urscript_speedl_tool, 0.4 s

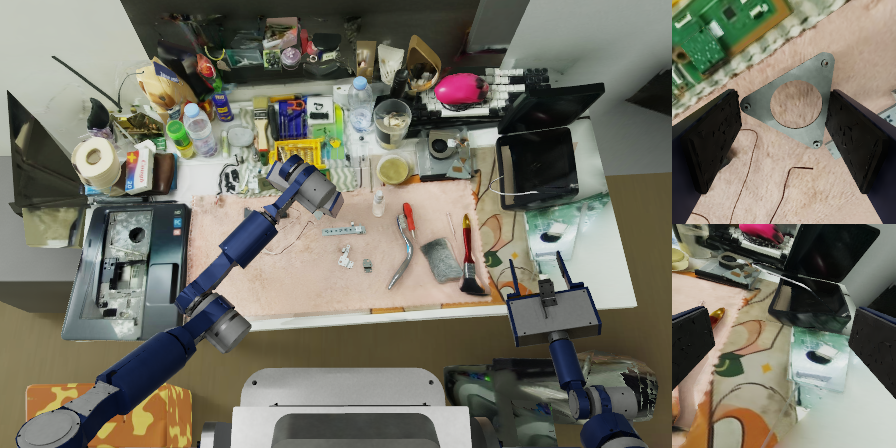R 413 1127 329, -1 37 93, 96 -26 11, 86. L -49 1222 503, 10 98 18, 88 0 -48, 55. Camera 1264, 0 94 35, 100 0 0

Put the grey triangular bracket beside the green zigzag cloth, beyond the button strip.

speedl(in_tool([0.000, 0.000, 0.000, 0.00, 0.00, 0.00]), a=5) # right
rq_move(0) # right
speedl(in_tool([-0.002, 0.001, 0.018, 0.00, 0.00, 0.00]), a=5) # left
rq_move(106) # left
